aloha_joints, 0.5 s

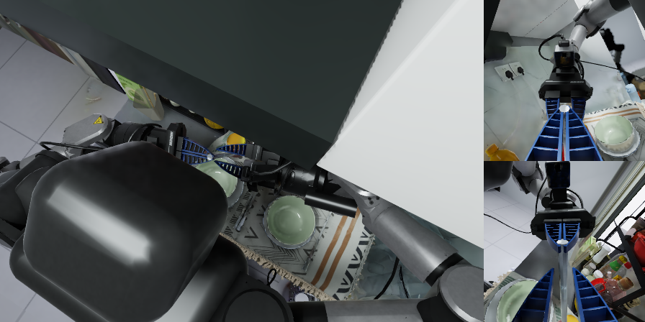R joints 96 -140 -86 -121 -3 -36 -52, 252 17 307, -19 94 -28, 85 30 44, 25. L joints 16 49 -9 -137 -42 -41 32, 229 33 340, 24 -96 18, -85 -29 -44, 3. Camera 89 -132 963, 26 15 -96, 50 -87 0
[0.287, 0.856, -0.159, -2.392, -0.726, -0.714, 0.556, 0.03, 1.673, -2.442, -1.507, -2.113, -0.050, -0.627, -0.912, 0.25]

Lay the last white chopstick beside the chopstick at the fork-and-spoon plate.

[0.287, 0.856, -0.159, -2.391, -0.726, -0.713, 0.556, 0.00, 1.674, -2.449, -1.507, -2.115, -0.052, -0.621, -0.909, 0.00]
